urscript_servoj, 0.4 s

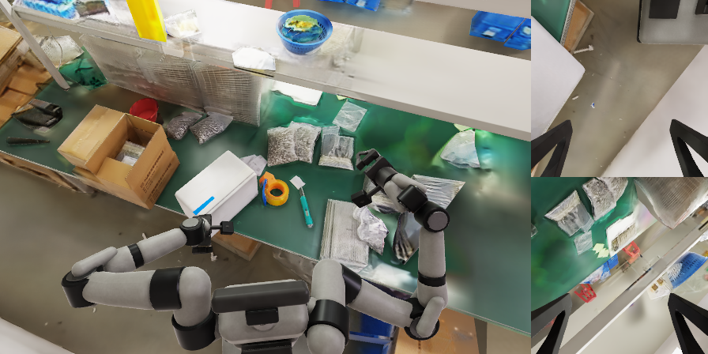R joints 29 64 87 -131 3 -41 -73, 385 -344 473, 82 14 -55, 33 67 66, 89. L joints -54 73 -75 -140 -8 59 -57, 304 194 179, 1 3 -100, -100 -3 -1, 89. Camera -118 -14 1281, 52 -2 -86, -8 -100 -2
servoj([0.5024, 1.1192, 1.5247, -2.2812, 0.0505, -0.7141, -1.2764]) # right
rq_move(2) # right
servoj([-0.9395, 1.2693, -1.3172, -2.4482, -0.1349, 1.0282, -0.9864]) # left
rq_move(2) # left

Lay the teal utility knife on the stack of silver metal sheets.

servoj([0.3155, 1.0988, 1.1471, -2.1867, -0.1674, -0.7172, -1.1639]) # right
servoj([-0.9424, 1.2608, -1.3148, -2.4458, -0.1346, 1.0339, -0.9917]) # left
